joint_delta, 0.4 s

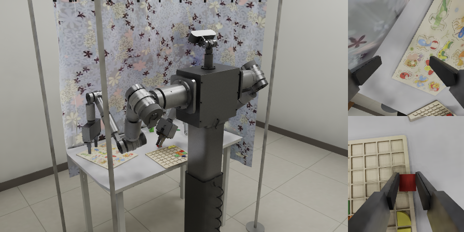R joints 138 -90 -136 -85 50 91 -25, 361 40 44, 8 48 -87, 99 -14 1, 23. L joints -119 -101 92 -105 14 133 -38, 467 428 100, 3 2 -100, 65 -76 0, 80. Camera -1029 1088 868, 72 -61 -34, -64 -76 0

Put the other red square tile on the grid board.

R424546468344503530551494
